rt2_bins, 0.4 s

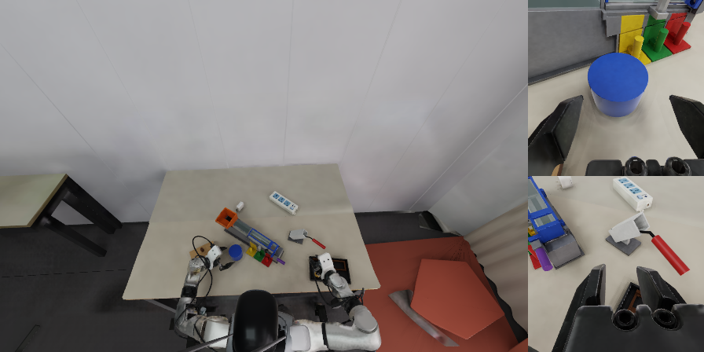R 288 -222 132, 79 39 -48, 44 -90 -1, 28. L 316 175 59, 47 -72 -50, -83 -56 2, 81. Camera -47 -39 1093, 65 4 -76, 3 -100 -3

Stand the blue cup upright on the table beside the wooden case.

0 128 128 128 128 128 128 167 129 132 125 128 130 126 0
